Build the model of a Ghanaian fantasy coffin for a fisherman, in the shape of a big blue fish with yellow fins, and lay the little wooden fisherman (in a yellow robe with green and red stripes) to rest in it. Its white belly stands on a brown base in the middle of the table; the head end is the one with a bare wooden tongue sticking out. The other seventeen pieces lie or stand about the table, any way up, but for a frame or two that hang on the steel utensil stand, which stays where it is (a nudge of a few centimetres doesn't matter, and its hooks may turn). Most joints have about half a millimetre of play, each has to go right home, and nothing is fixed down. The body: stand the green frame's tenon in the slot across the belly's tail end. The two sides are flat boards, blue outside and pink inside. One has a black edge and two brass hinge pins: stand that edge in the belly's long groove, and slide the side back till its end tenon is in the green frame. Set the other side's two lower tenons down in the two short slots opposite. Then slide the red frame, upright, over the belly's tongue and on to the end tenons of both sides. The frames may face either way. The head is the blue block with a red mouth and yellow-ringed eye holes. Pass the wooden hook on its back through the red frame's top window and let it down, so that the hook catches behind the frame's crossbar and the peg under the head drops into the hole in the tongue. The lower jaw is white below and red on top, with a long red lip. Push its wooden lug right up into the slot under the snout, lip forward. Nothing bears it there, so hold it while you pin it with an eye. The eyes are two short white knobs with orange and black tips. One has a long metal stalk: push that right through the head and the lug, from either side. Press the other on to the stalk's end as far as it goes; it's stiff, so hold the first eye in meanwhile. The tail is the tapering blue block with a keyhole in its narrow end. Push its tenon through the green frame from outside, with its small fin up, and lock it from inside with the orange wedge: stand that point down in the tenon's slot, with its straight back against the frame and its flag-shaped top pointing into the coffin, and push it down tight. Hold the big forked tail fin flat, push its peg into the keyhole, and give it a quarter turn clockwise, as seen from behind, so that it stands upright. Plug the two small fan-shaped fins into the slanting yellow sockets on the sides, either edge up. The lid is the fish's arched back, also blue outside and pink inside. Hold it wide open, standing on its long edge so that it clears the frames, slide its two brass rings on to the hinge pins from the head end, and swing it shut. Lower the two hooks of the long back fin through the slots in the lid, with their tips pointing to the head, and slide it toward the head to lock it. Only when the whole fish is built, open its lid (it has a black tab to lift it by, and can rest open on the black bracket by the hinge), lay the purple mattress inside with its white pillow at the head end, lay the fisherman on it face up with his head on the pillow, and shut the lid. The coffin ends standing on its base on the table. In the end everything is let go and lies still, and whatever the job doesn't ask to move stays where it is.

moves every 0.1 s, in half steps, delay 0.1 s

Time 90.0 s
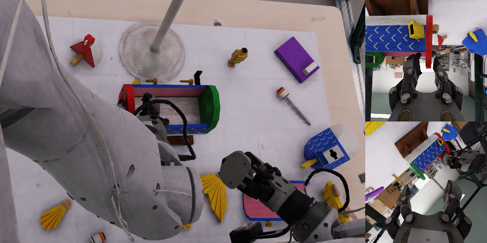C568 R570672289437539568430434473089e664593260 L526678309496572570400502492028e479574280

L504462482500500500506
L506456483
L503450484
L499440485498498498500e496444507
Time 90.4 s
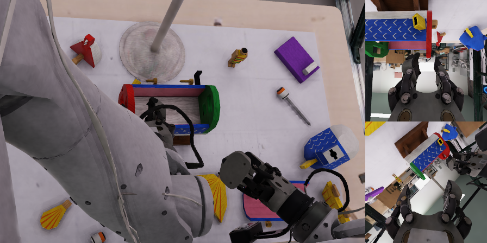C568 R570672289437539568430434473089e664593260 L527670305496572569400502492033e479568282

L495434485495496495500e492430507
L497452495487492487500
L496478499478486479500
L495488505477482476500
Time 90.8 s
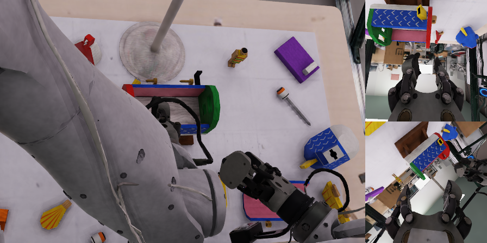C568 R570672289437539568430434473089e664593260 L526661302497577564401506488033e477558282

L495490505477482476500
L496490507477482476500
L496492507477482474500
L494492509477482474500
